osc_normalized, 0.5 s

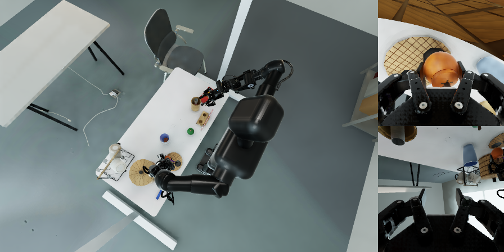R 337 -216 280, 61 61 -51, -66 74 10, 57. L 352 264 53, 8 -37 -93, 86 -45 25, 62. Camera 147 261 1297, 16 -25 -95, -85 -53 0

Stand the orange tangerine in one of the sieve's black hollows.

[0.000, 0.000, 0.000, 0.000, 0.000, 0.000, -0.31, -0.013, -0.007, -0.030, -0.001, 0.000, -0.005, -0.25]
